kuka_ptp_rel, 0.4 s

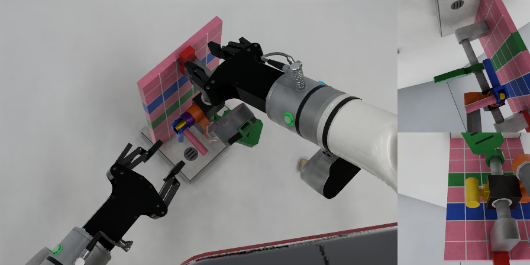R joints 29 98 -135 -123 2 61 228, 395 -2 299, 70 49 -51, -58 82 0, 34. L joints 11 -91 143 96 -14 25 196, 291 70 238, 70 -69 -19, 71 62 33, 32. Camera 100 55 831, 35 -6 -93, -16 -99 0

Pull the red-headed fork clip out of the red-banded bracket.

R: PTP_REL {A1 -0.45, A2 1.14, A3 -0.83, A4 2.93, A5 -1.35, A6 -2.44, A7 0.00}
R: GRIP(33.8)
L: GRIP(33.2)
